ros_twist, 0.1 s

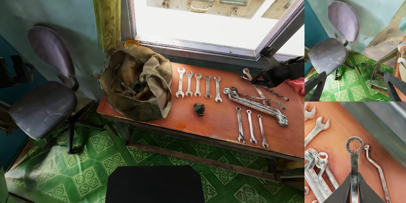R 573 -419 55, 35 22 -91, 52 -85 -1, 11. L 491 412 210, 75 16 -65, 21 -98 0, 99. Base. Camera 219 25 501, 50 -2 -87, -2 -100 1

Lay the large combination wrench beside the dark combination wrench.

right_twist: {linear: {x: 0.007, y: 0.030, z: 0.006}, angular: {x: 0.11, y: -0.08, z: 0.10}}
right_gripper: {position: 0.000}
left_twist: {linear: {x: 0.000, y: 0.000, z: 0.000}, angular: {x: 0.00, y: 0.00, z: 0.00}}
left_gripper: {position: 0.099}
cmd_vel: {linear: {x: 0.000, y: 0.000}, angular: {z: 0.00}}
